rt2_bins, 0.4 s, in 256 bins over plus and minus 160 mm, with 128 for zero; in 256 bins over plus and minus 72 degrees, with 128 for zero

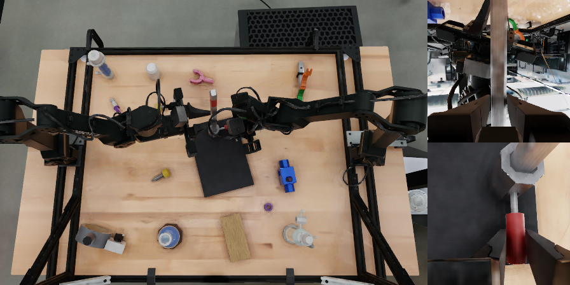R 91 -55 40, 9 55 -83, 93 24 27, 15. L 76 7 182, 25 -95 -17, 97 25 0, 18. Camera -160 -3 949, 21 1 -98, 0 -100 -1

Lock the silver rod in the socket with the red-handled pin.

0 126 135 128 128 128 128 255 128 128 128 128 128 128 255
